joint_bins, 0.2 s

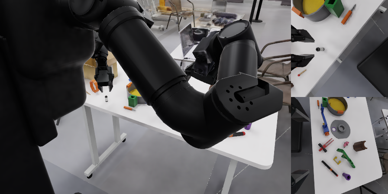R joints 22 -54 -30 -126 -126 70 -58, 331 -337 251, 44 16 -88, 1 -98 -18, 107. L joints -86 38 -131 -123 -17 50 -57, 344 166 84, 17 17 -97, -69 72 0, 31. Camera -345 -555 631, 70 48 -52, 56 -83 -1

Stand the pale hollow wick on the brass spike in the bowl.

128 128 128 128 128 128 128 255 130 127 127 130 126 130 131 75
